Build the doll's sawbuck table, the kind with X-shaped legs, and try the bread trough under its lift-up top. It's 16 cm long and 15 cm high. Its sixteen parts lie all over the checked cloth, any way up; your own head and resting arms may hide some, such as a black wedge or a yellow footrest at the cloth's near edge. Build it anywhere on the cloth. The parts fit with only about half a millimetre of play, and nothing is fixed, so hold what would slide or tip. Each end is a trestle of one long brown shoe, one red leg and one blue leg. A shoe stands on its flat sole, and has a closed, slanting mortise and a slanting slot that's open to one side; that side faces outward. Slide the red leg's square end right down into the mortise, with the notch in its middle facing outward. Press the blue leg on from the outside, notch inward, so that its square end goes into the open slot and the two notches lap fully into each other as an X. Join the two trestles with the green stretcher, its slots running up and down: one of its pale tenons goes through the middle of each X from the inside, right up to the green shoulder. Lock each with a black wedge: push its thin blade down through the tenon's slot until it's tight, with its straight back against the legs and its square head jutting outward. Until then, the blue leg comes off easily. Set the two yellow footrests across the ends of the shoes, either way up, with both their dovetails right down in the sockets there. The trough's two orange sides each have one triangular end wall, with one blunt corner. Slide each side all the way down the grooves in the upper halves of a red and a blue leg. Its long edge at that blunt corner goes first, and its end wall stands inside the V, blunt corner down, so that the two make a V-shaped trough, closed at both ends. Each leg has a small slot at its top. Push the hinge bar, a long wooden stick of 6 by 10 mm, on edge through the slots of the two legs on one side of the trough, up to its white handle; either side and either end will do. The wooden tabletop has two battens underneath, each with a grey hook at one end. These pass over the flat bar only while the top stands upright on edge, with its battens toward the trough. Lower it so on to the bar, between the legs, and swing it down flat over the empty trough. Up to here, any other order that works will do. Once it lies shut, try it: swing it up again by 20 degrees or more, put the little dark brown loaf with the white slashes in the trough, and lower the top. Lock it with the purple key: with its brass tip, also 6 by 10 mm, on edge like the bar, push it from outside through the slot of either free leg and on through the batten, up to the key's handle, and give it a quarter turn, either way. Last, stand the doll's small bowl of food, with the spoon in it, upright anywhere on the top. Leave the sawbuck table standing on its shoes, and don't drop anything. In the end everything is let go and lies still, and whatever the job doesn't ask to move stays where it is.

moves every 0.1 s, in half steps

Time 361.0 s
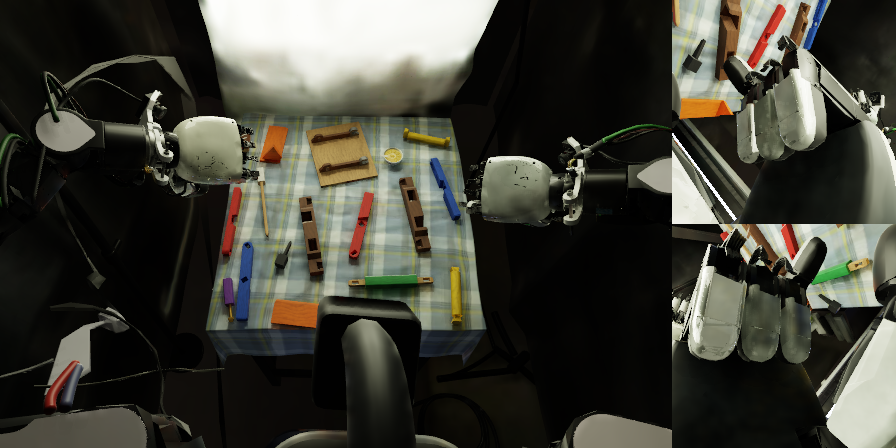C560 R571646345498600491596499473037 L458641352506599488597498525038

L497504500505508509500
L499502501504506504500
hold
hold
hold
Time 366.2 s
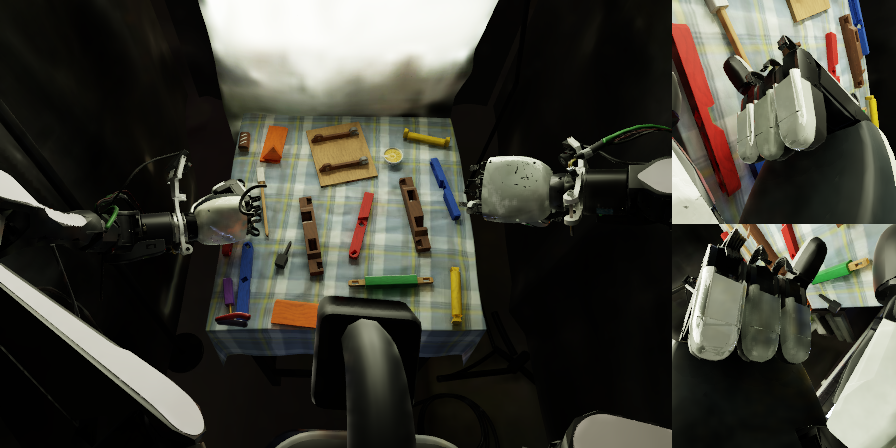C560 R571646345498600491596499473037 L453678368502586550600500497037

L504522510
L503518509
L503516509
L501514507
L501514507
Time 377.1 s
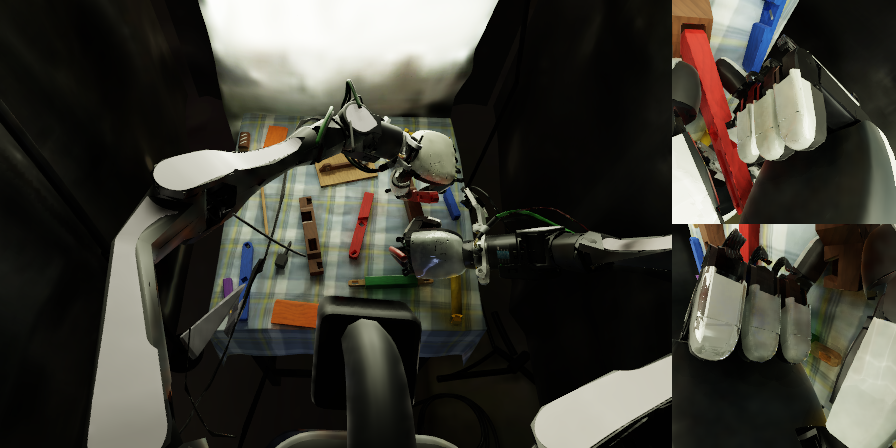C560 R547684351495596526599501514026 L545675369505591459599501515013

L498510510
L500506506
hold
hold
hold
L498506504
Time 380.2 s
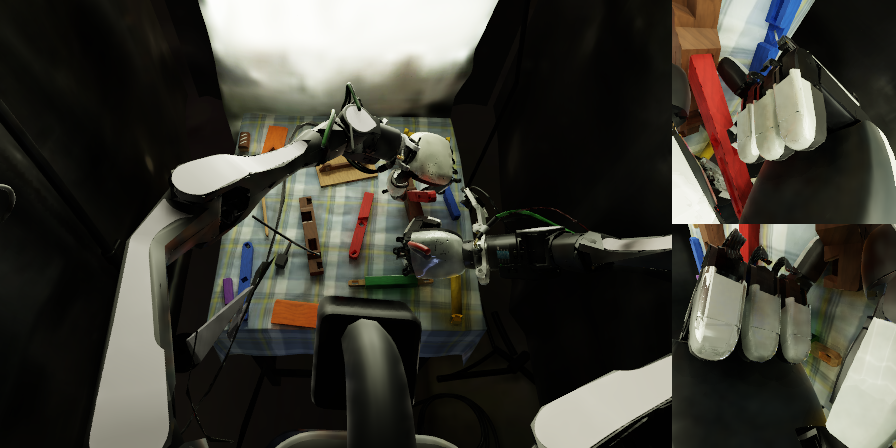C560 R547684351495596526599501514026 L545679372505591459599501515025

L494472511500500500505
L489448521499500499505
L488414519511504498500
L484392515523508498500
L476388498530512497500
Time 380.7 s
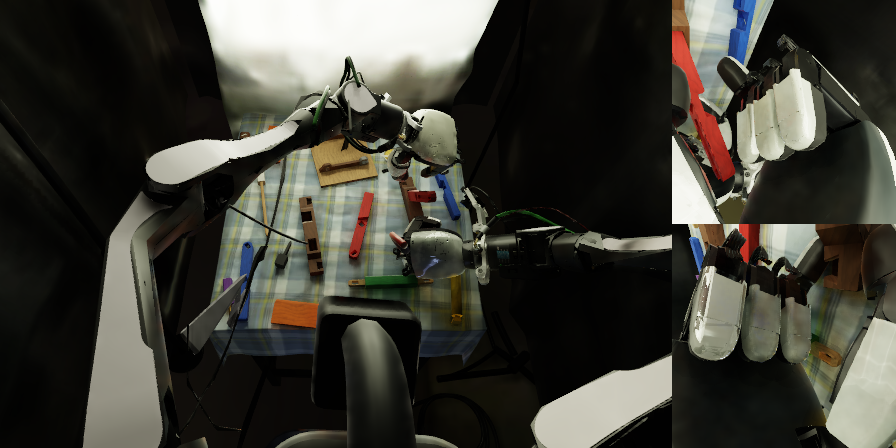C560 R547684351495596526599501514026 L543663375505595469599499512025

L474396484533514497500
L456418465535514497500
L441438454537514498500
L431468444533514500500
L430484443530512500500
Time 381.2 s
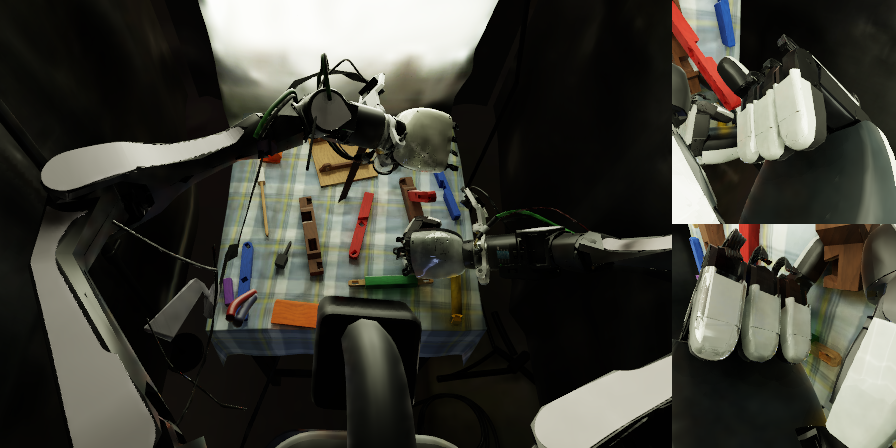C560 R547684351495596526599501514026 L535647366505600499600495499025

L446494457518508499500
L446502457518508499500
L442506453526508498500
L450508456516506499500
L464512468506502500500
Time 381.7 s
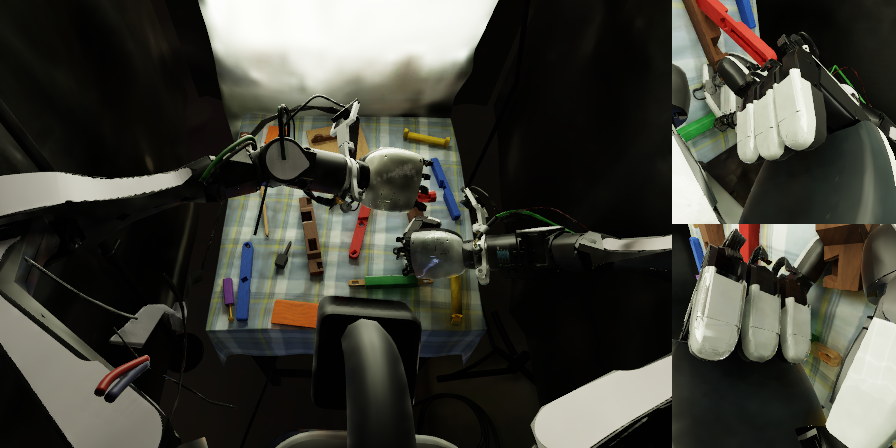C560 R547684351495596526599501514026 L525649357505598518599496489025

L474512481507502499500
L475514482507502499500
L474520475506502500500
L477518475507502499500
L477518475504502499500
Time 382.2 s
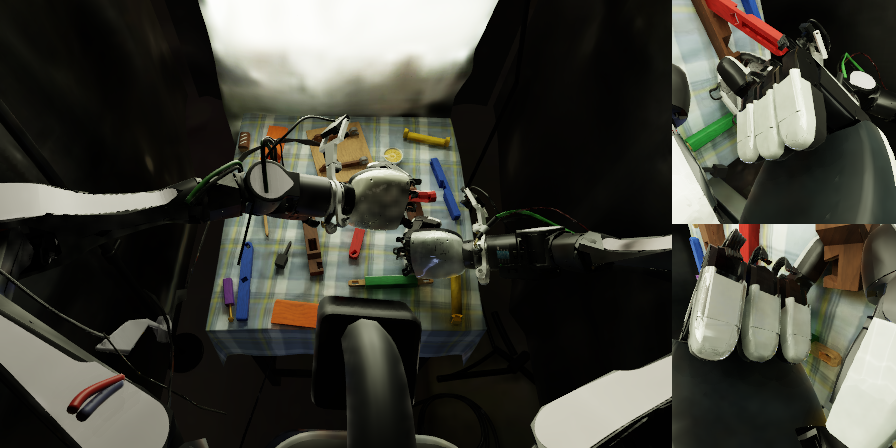C560 R547684351495596526599501514026 L520652354507595530599497485025

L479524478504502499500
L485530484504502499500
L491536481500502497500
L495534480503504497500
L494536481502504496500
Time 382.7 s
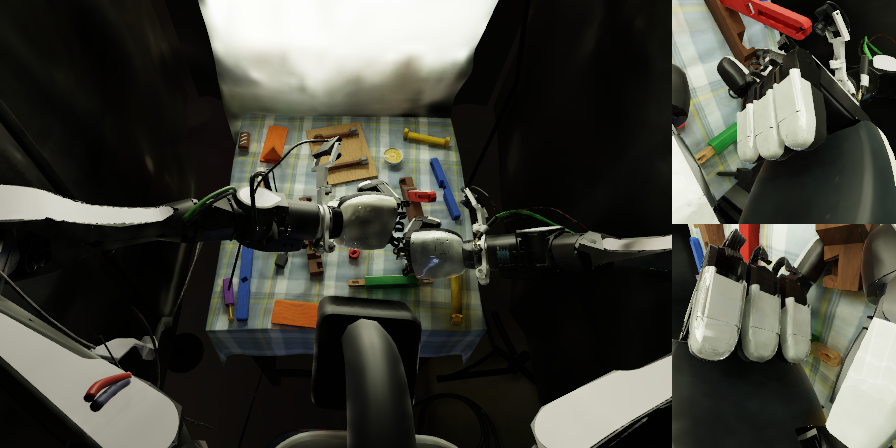C560 R547684351495596526599501514026 L518659352508591541598500481025

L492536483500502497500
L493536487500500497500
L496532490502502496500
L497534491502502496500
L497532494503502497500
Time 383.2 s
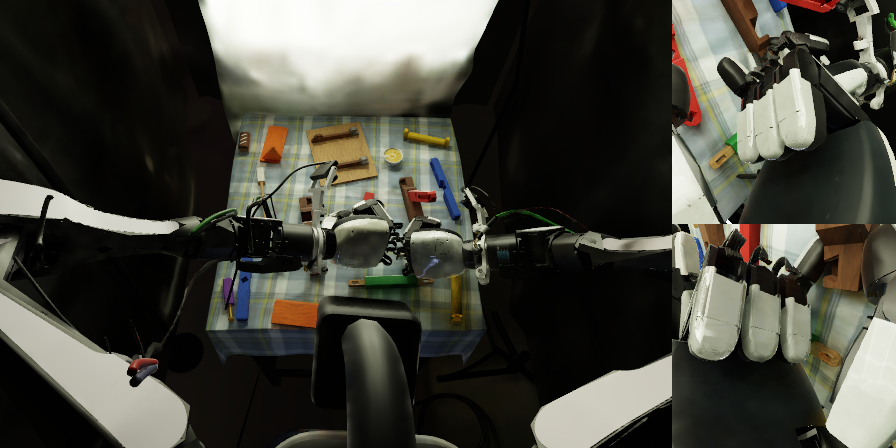C560 R547684351495596526599501514026 L516667350510588546597501478025

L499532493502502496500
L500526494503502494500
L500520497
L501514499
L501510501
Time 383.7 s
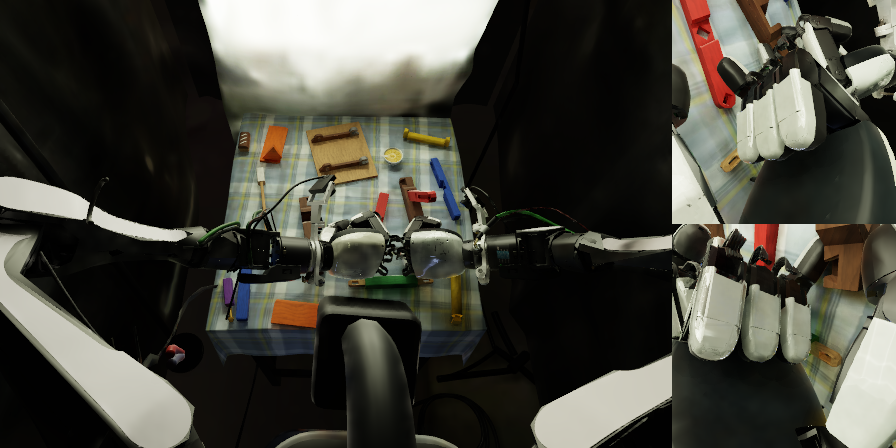C560 R547684351495596526599501514026 L516673349511587548597501476025

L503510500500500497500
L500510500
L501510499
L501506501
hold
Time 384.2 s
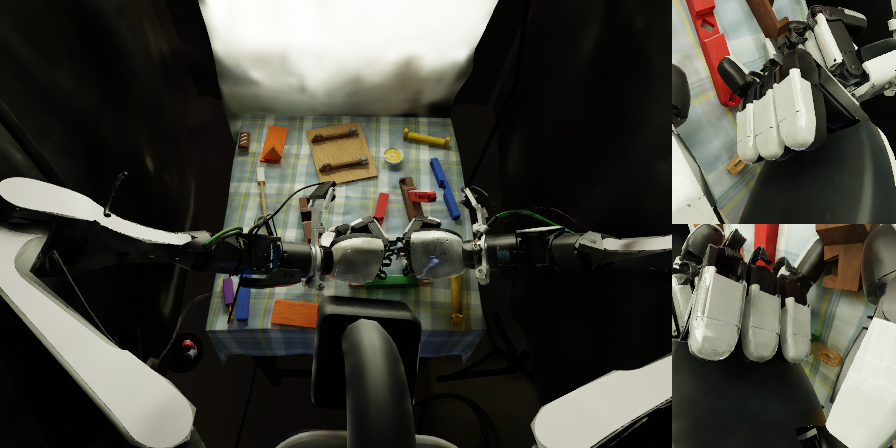C560 R547684351495596526599501514026 L516677349511587548597501476025

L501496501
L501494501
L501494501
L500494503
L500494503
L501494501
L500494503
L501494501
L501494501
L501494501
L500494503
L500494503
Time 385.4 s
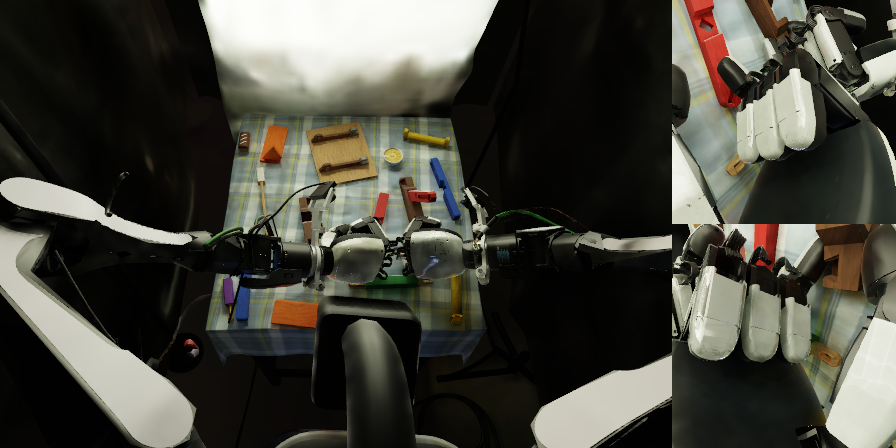C560 R547684351495596526599501514026 L516677349512587548597500476025

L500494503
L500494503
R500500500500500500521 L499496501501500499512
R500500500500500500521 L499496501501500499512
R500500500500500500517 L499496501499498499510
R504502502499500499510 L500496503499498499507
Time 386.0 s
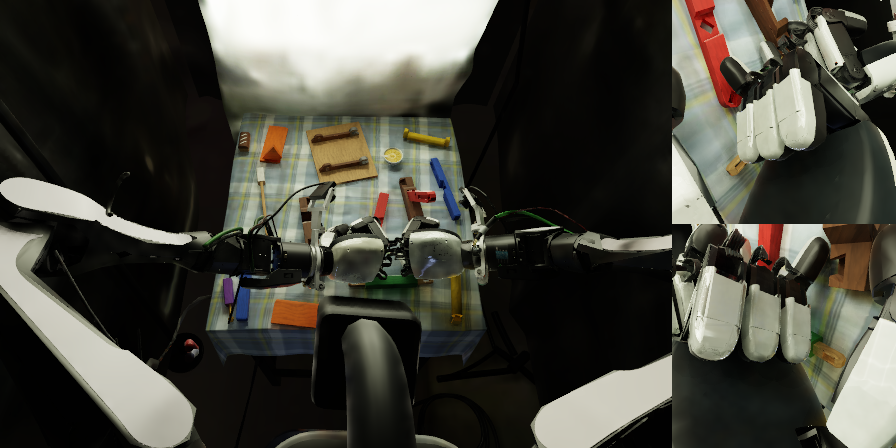C560 R546683350494596526599502515034 L516677349512587549597500476031

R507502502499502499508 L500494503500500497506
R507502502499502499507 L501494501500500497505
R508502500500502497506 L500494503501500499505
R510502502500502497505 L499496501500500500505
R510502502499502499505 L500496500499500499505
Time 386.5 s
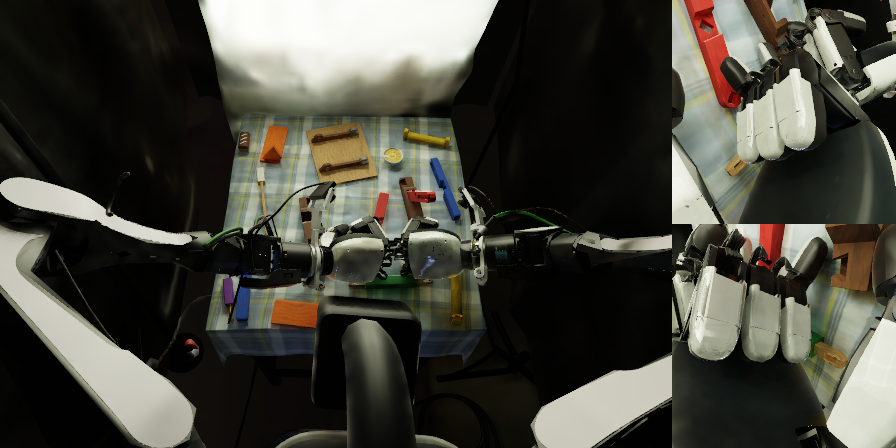C560 R545683350494596527599502515036 L516677349512587549597500476032

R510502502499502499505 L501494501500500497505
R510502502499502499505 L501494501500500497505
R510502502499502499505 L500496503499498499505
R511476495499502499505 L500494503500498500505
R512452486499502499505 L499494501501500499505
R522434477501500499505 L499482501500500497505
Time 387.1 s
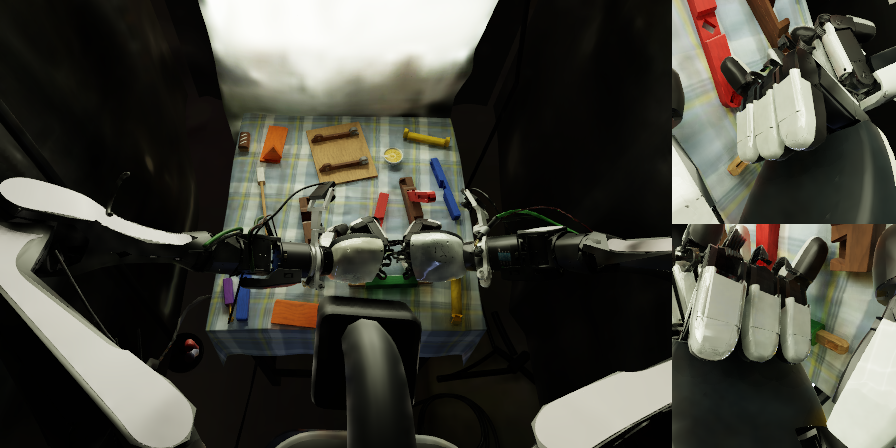C560 R547681347497597523599500514036 L516677349511587548597501476032

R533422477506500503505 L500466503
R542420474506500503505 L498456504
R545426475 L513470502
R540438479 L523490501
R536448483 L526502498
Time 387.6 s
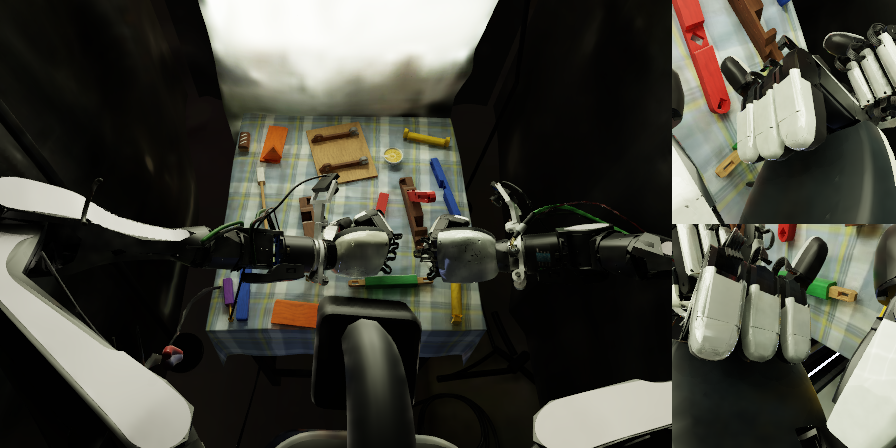C560 R554669342496597525599501514037 L517672349511586549597500477032

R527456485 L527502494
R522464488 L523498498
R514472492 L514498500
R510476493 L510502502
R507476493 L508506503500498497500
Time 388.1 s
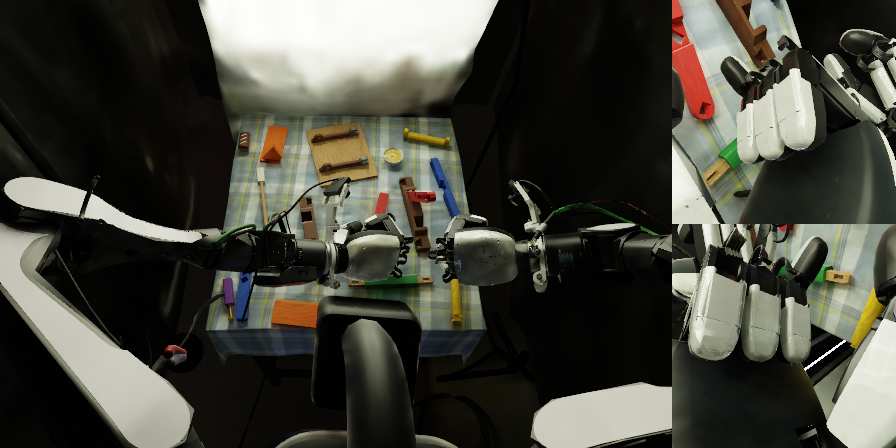C560 R559664339497597525599500514037 L522673348512586549597500476032

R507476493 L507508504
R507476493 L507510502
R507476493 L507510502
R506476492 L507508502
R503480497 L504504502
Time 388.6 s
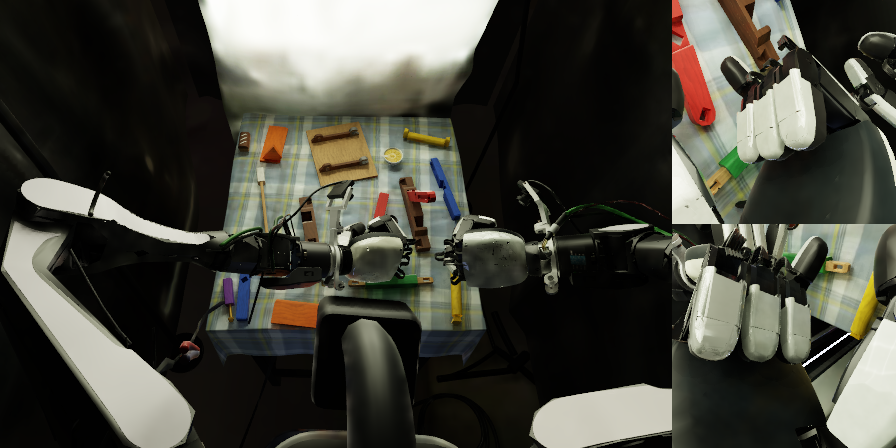C560 R562661337497597524599500514037 L524676349512586549597500477033

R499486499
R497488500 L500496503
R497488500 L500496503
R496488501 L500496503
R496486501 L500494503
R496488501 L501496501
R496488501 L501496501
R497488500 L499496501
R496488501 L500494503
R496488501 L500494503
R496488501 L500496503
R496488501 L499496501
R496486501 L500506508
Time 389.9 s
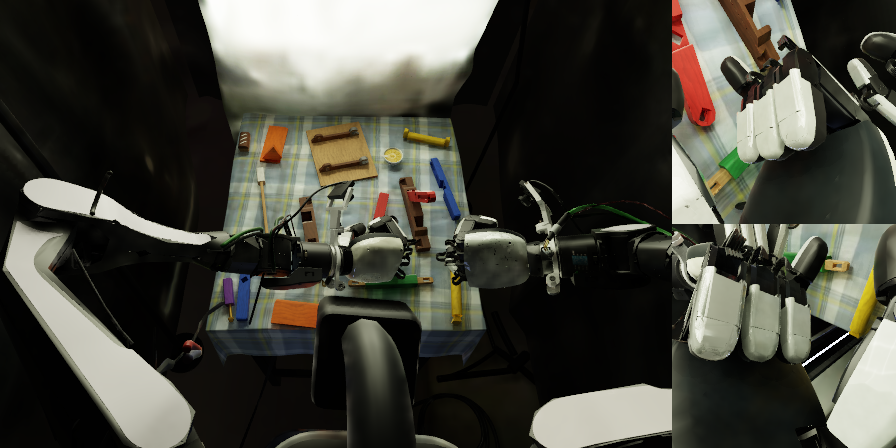C560 R562661337497597524599499514037 L524677349512586549597499477033

R496488501 L502516514
R497490500 L504518516
R497492500 L504516513
R497492500 L504512510
R497492500 L504510510
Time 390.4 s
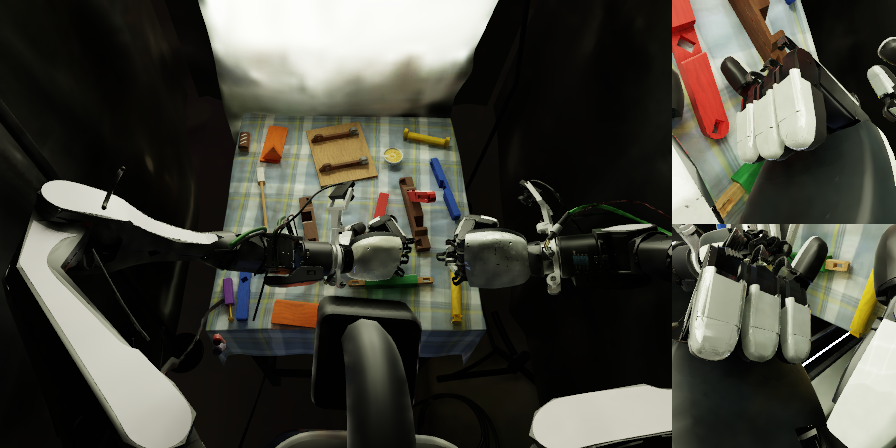C560 R562661337497597524599500514037 L524681352512586549597500477033

R497492500 L504506507
R497492500 L504506507
R497494500 L504508507
R497494500 L501506504
R497494500
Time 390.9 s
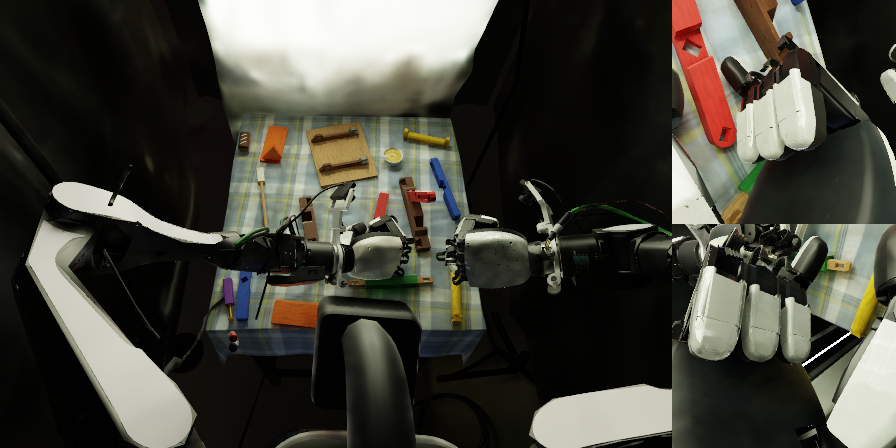C560 R562660337496597525599500514037 L525683353512586549597500477033

R500494500 L501496501
R500496500
R499496501
R497496500
R499496501
R500496500
R500496500
R499496501
R499494501
R499494501
R500496500
R499496501
R500496500 L499502501500500500465
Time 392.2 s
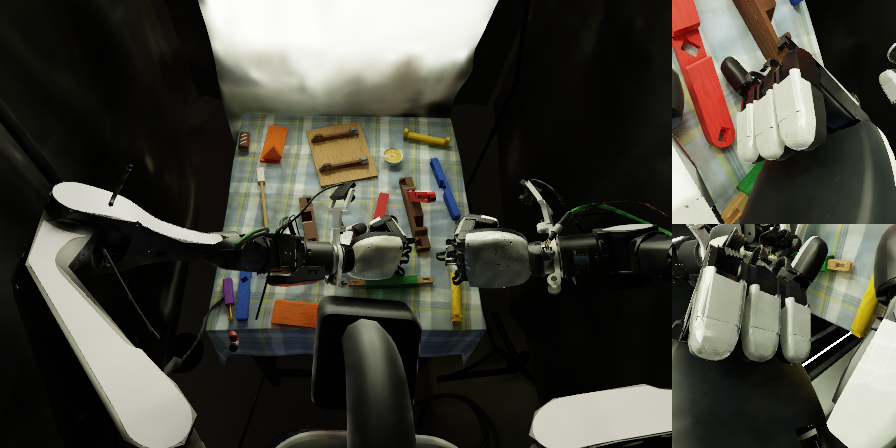C560 R562660337496597525599500514037 L525683353513586549597499477028

R499496501 L500506500500500500465
R499496501 L499504501500500500480
R499496501 L500504500500500500484
R500496500 L500502500500500500484
R500496500 L500502500499500501484
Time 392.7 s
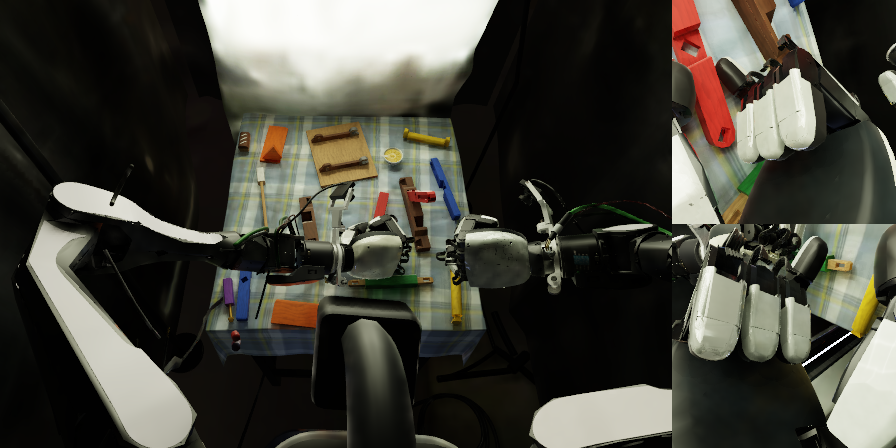C560 R562660337496597525599500514037 L525683353513586549597498477019

R500496500
R499496501
R499496501
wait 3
L499476501500498497490
L497452503500498494490
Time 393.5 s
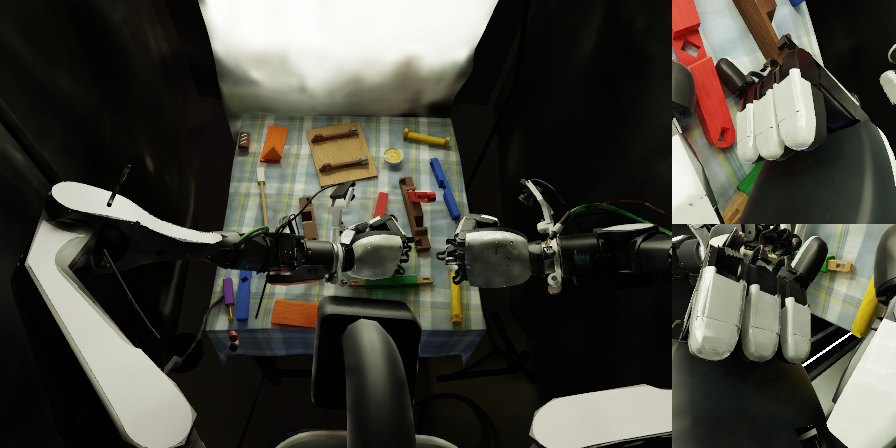C560 R562660337496597525599500514037 L525682353512587548597498477019

L494436503488490493490
L493426504478482491490
L494430503473480492490
L494440503472480491490
L493446504473480492490
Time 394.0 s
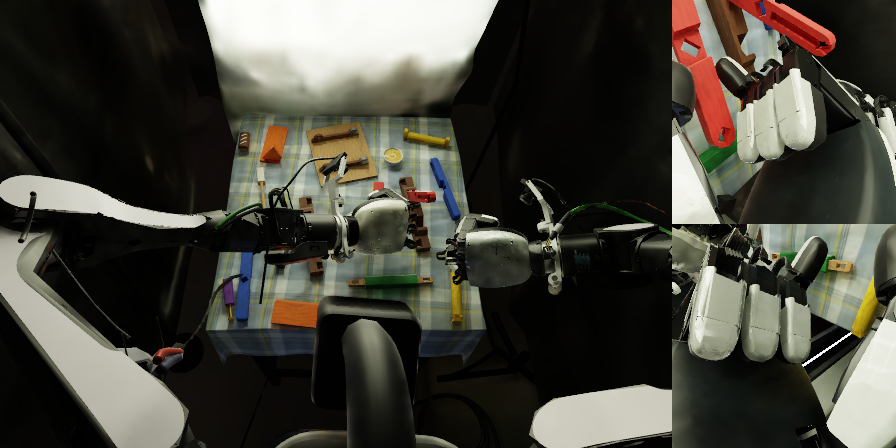C560 R562660337496597525599500514037 L524668353514595528599487495019

L491450505473478492490
L491452505476478492490
L493456504473478492490
L491458503472478491490
L490458507475478491490
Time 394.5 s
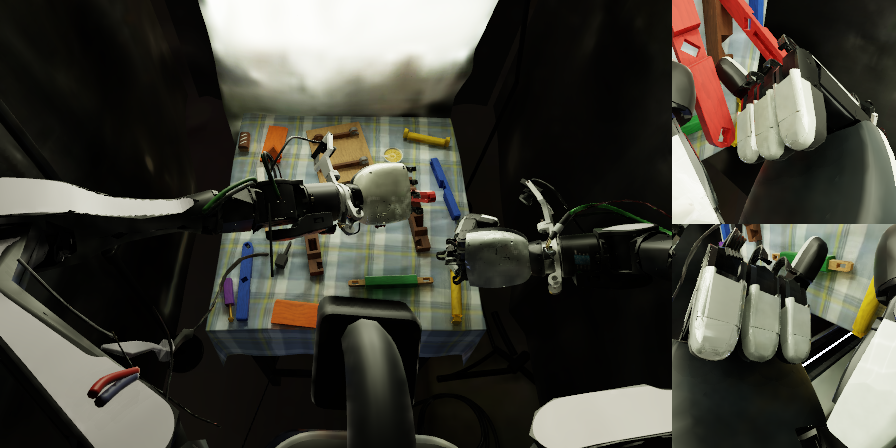C560 R562660337496597525599500514037 L523658353517598505597482519019

L489468505482482492490
L490478504486486494490
L491484503487488495490
L491482505487488495490
L491482505487488495490
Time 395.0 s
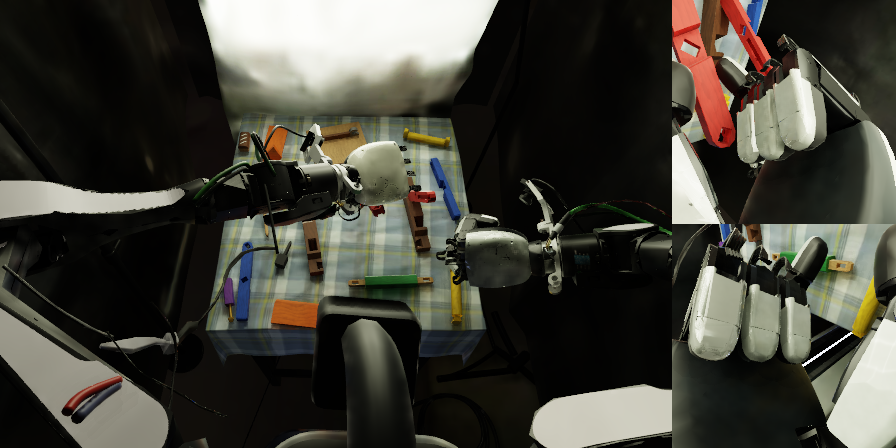C560 R562660337496597525599500514037 L520653354521597494593482533019

L489484505488486493490
L487486507488486493490
L487486509490486495490
L484482509483482494490
L478480509479478492490
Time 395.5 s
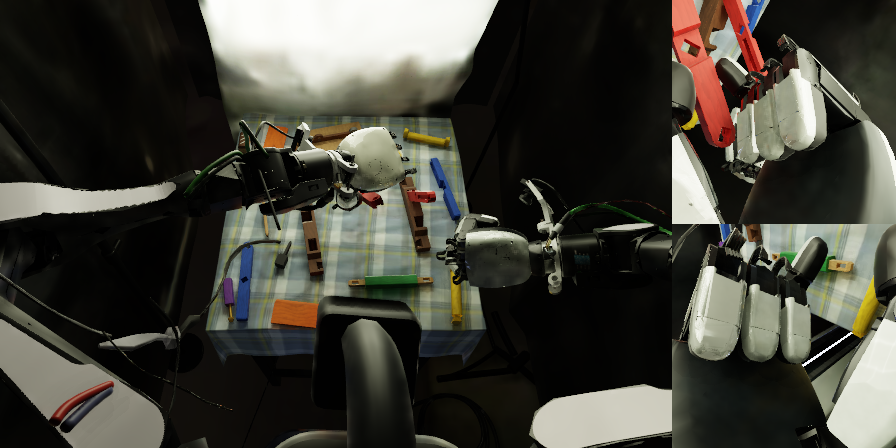C560 R562660337496597525599500514037 L518650354529594482586482547019

L474480510475474491490
L473484512475472491490
L471488513475472491490
L470490515479474492490
L470492512478472491490
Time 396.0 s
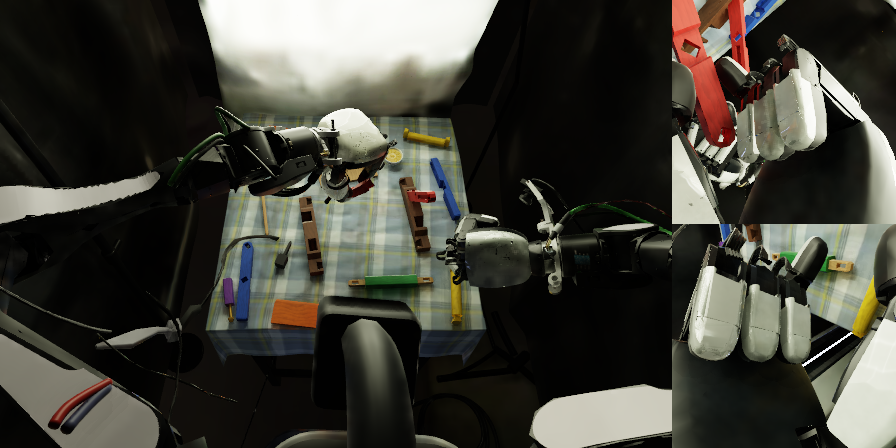C560 R562660337496597525599500514037 L513647355543584468571489570019

L470494512478472491490
L468494513476472492490
L468496513476472492490
L471496510475472491490
L471498510478472491490
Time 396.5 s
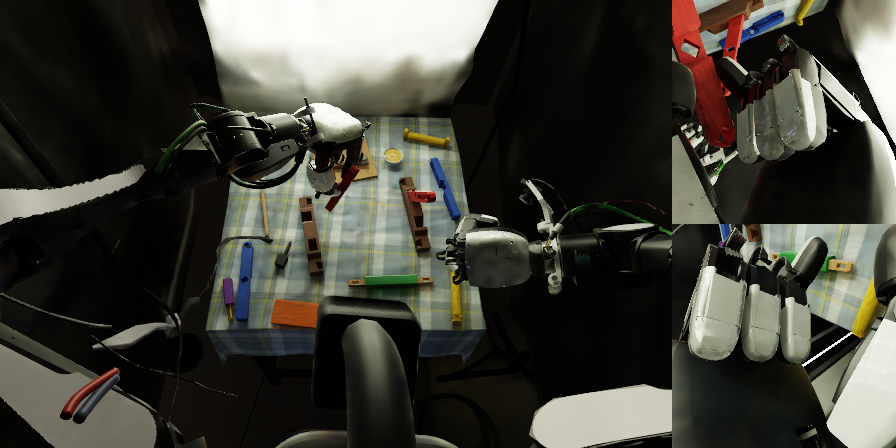C560 R562660337496597525599500514037 L507647356558572463552502585018

L471498510478472491490
L469500510478472491490
L469500510478470491490
L469502510478470491490
L469504510476472492490
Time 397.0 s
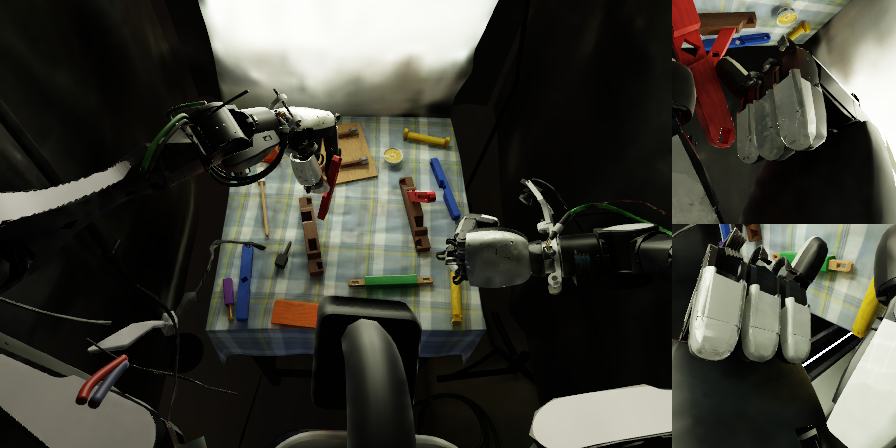C560 R562660337496597525599500514037 L501647358573559465530518593018

L467506509476470492490
L469508507479470492490
L471508508485476495490
L476506506486482497490
L480506505487484498490
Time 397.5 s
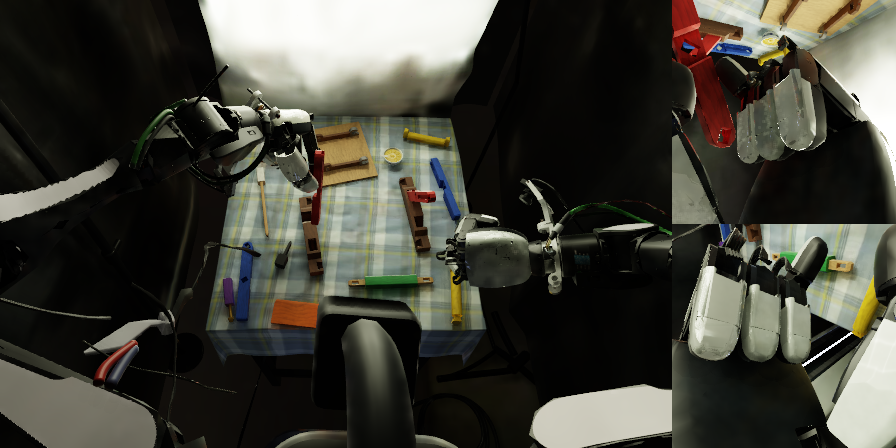C560 R562660337496597525599500514037 L496648359583549472512533594018

L484508507489484497490
L484510507489486497490
L483510505489486497490
L489504502493490498490
L494502503
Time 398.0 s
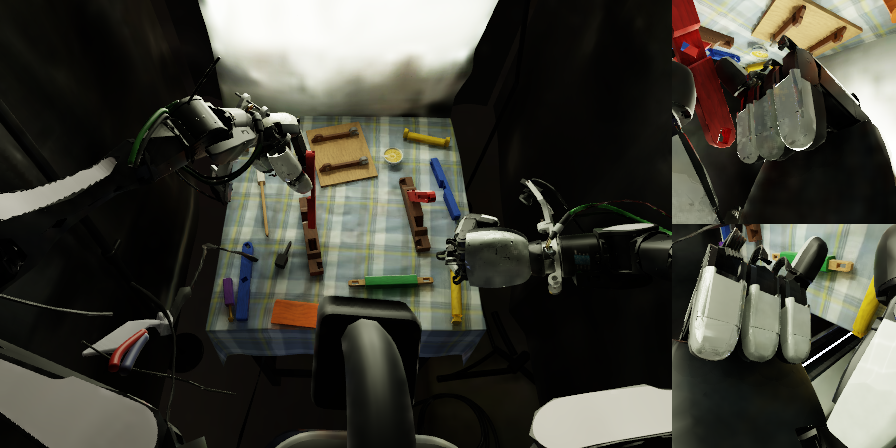C560 R562660337496597525599500514037 L493650359586545477503541591018

hold
hold
hold
hold
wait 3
R497482494500500500506 L499506499494494500490
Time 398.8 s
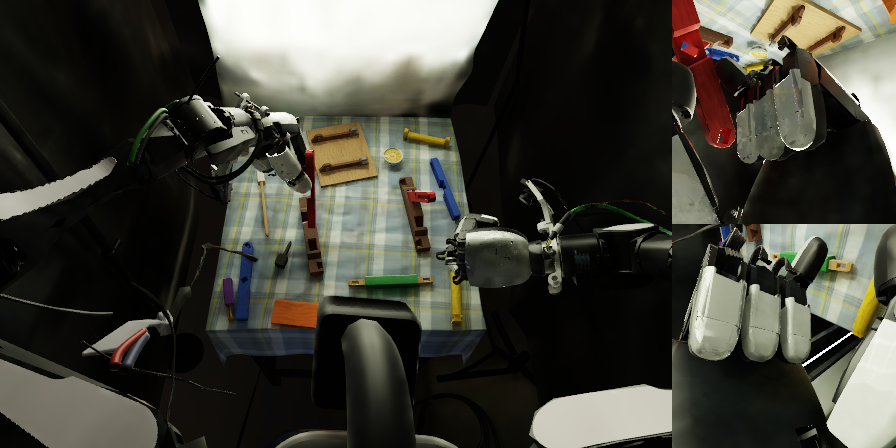C560 R561659337496597525599501514037 L493650360587544478502541591018

R495462489500500500506 L497514500487488498490
R468470492504500502505 L494516500489488500490
R443488498507500502505 L497512500492490500490
R428502496506500503505 L499510499492494500490
R418510495507498504505 L499514499490492498490
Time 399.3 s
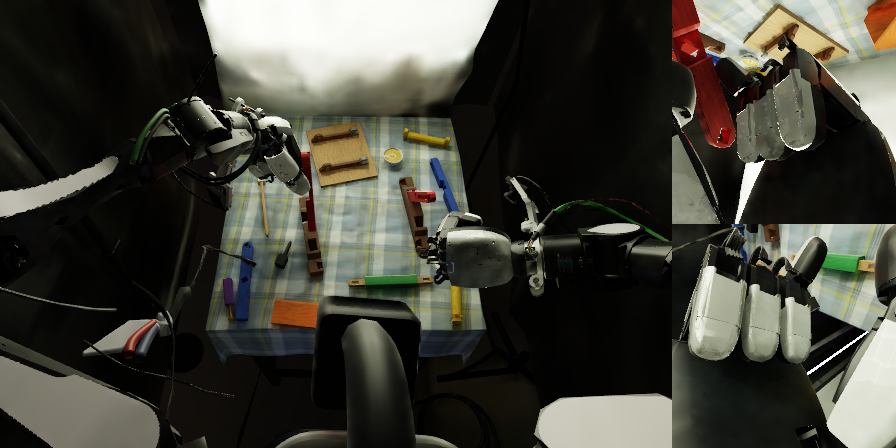C560 R554655336496596528599501514038 L491653360589542482495548588018

R417516496508498503505 L496518498487488498490
R417520496506496503500 L494520497487488501490
R415522494506496503500 L497516497490490501490
R417524496508498503500 L500514497493494501490
R422526493506498503500 L500512497493496501490
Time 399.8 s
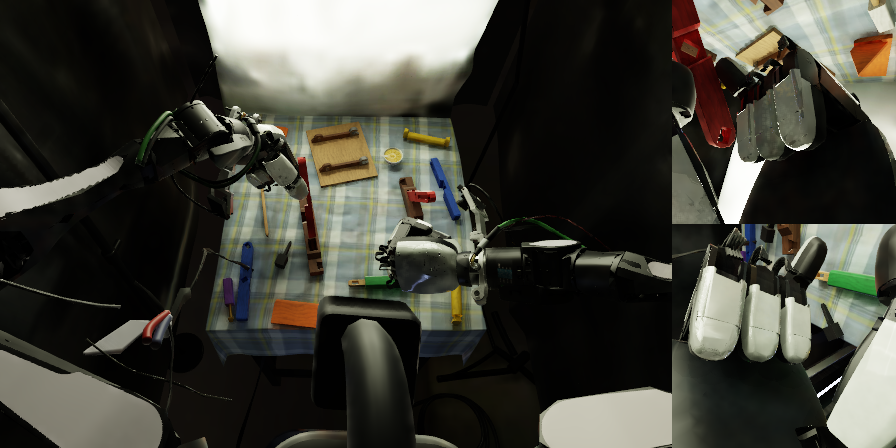C560 R535659337495593537599500514038 L490657360591540487487556582018

R444520490 L501508499
R452516493500496503500
R458512496
R462514497501498501500
R473510498
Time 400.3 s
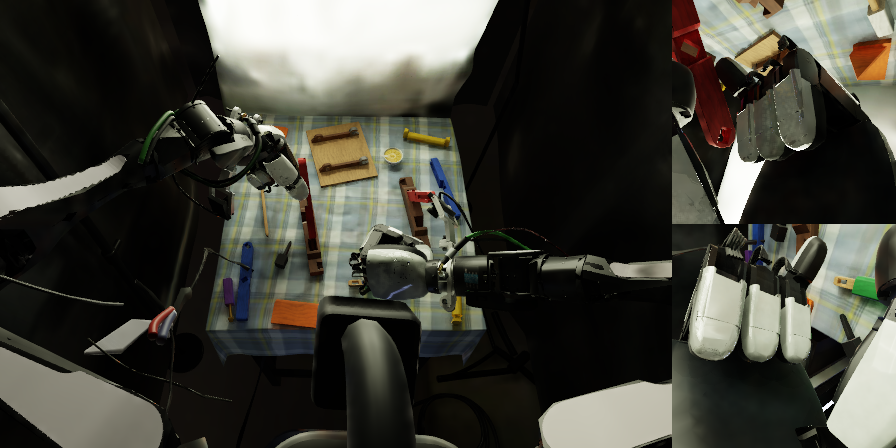C560 R525662336492592539599501516038 L490657360591540487487557581018

R479510498501500501500
R483508502
R483512499501500499500
R483510502
R484510501
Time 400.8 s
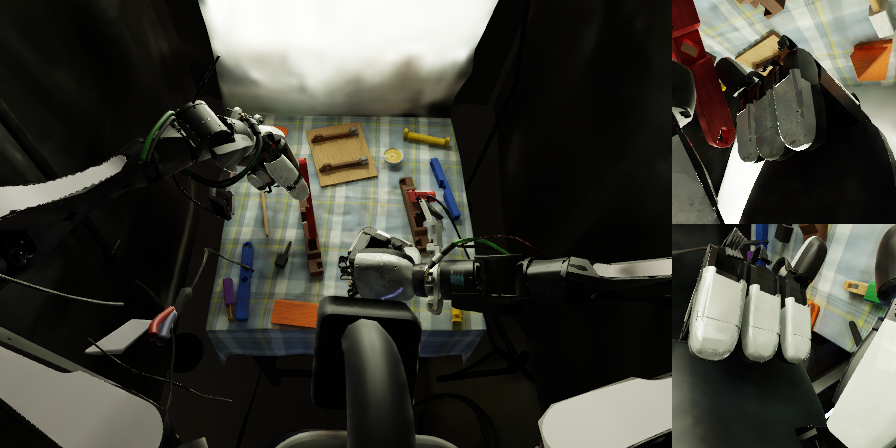C560 R521664336492591541599501516038 L490657360591540487487557581018

R484510504503500500500
R489508505
R494508500
R500504500
R501504501
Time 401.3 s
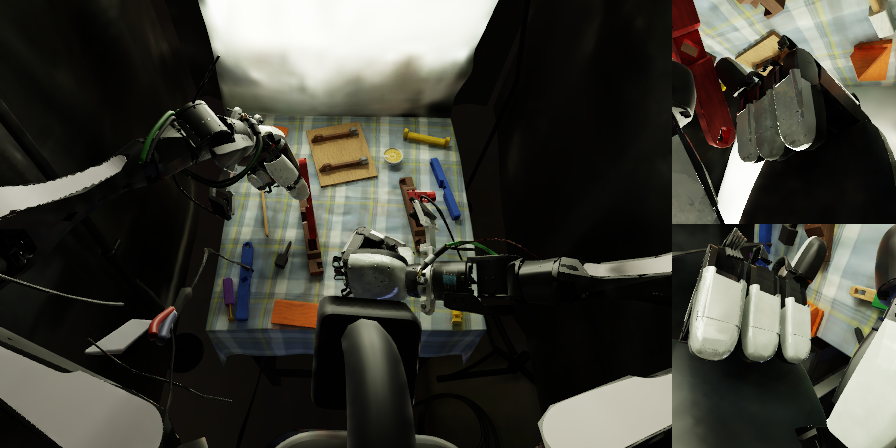C560 R519664336491590542599502517038 L490657360591540487487557581018

R501502501
hold
R503504503
R503504503
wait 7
R476512498501500499500
R452524498504500499500
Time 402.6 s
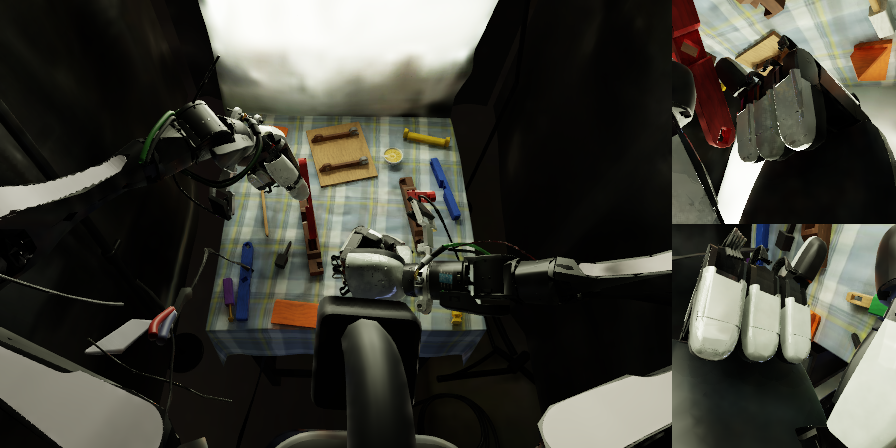C560 R517665338493589545599500515038 L490657360591540487487557581018

R439528491501498499500
R440528485
R441524487500496500500
R441520492503496503500
R456514492
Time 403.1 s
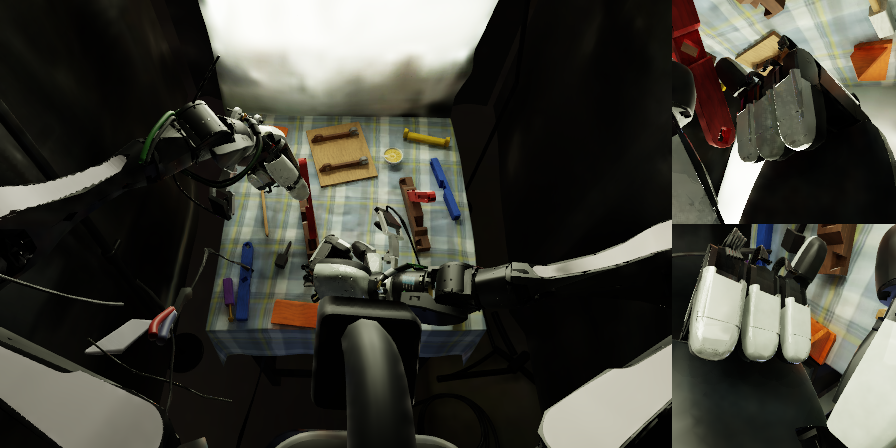C560 R506671337493588547599499516038 L490657360591540487487557581018

R462512492
R463508496501498501500
R466510499
R473508495
R477508496501498501500
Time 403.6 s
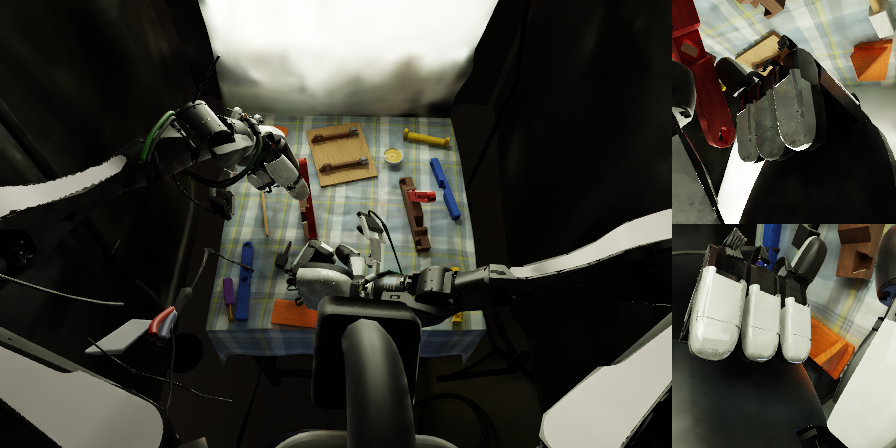C560 R499673336492588548599499517038 L490657360591540487487557581018

R483508499
R484510501
R484510501
R484508501
R486508500
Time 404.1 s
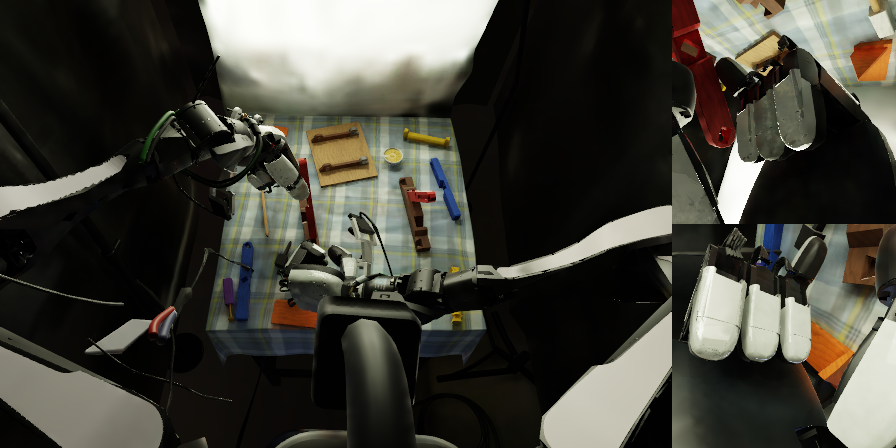C560 R496675337492587548598499517038 L490657360591540487487557581018

R492504500
R496502498
hold
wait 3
R498510510
R499520517
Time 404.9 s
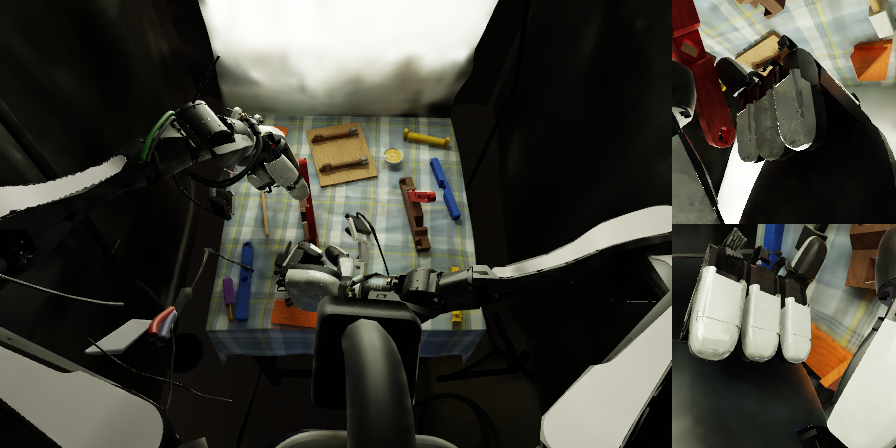C560 R495676338492587548598500518038 L490657360591540487487557581018

R501522518
R500522514503502500500
R498518510
R497516506
R498514507
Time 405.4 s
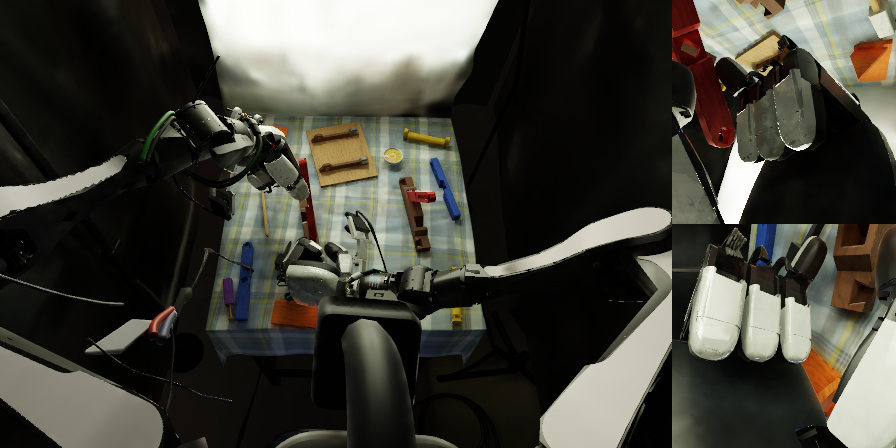C560 R494679341491586550599501516038 L490657360591540487487557581018

R501518507
R504520507
R504518504
R504516499
R506514497
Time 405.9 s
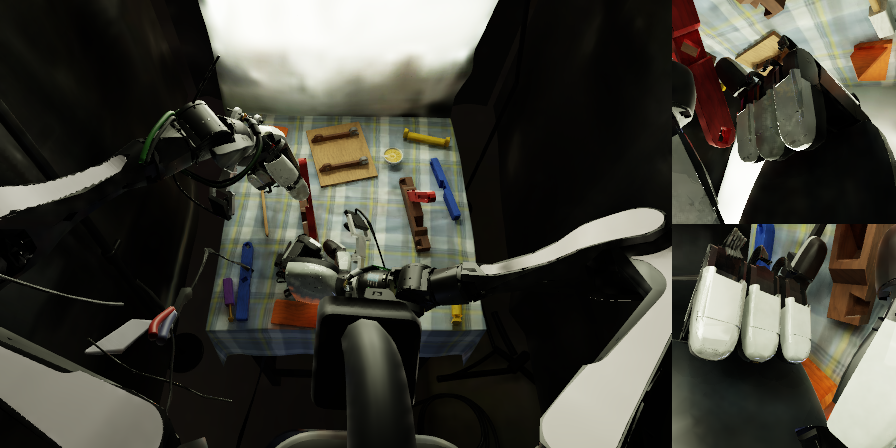C560 R494680343490586550599502516039 L490657360591540487487557581018

R506514495
R506512495
R506512495
R506514495
R506514495
R506514495
R506512495
R506512495
R506512495
R506512495
R506512495
R506512495499500496460
R506512495499500496460
R506512495497498497476
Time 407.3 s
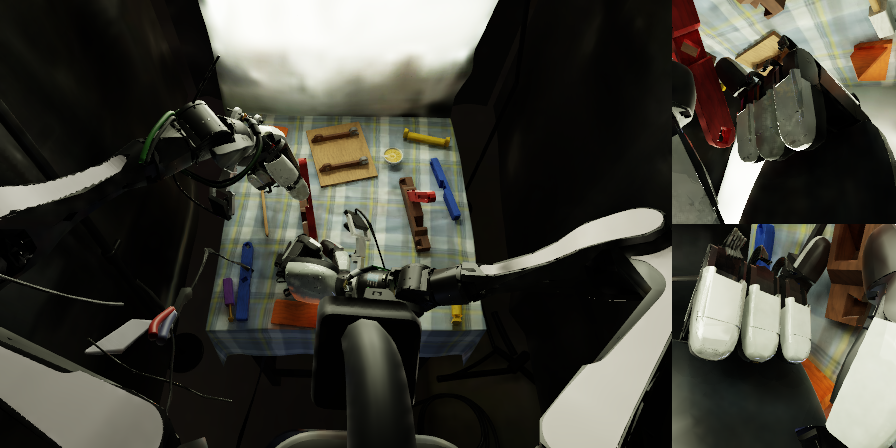C560 R494680343490586550599502516026 L490657360591540487487557581018

R506512495497498497478
R507512496499500496478
R507512496497500494478
R506512495
R506510495
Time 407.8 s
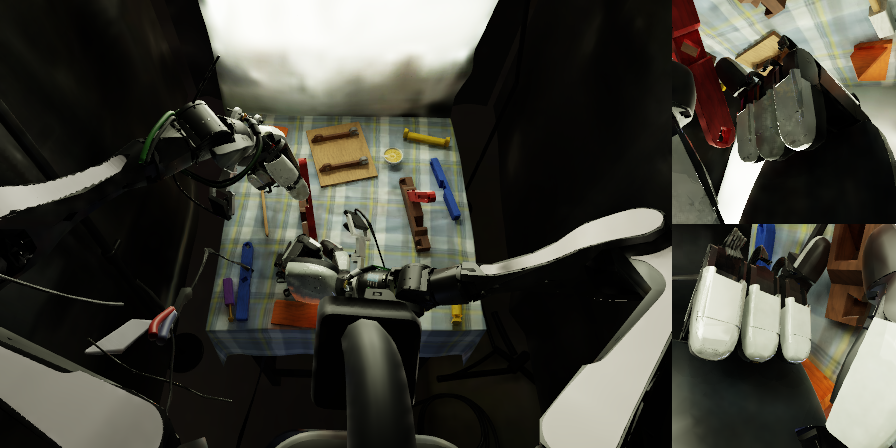C560 R494681343490586550599502517026 L490657360591540487487557581018

R506510495
R506510495
R506510495
R506510495
R506510495
R506510495
R506510495
R506510495
R506510495
R506510495
R506510495
R506510495 L496500496
R506510495 L490500493
R506510495 L492500494
R506510495 L494500497
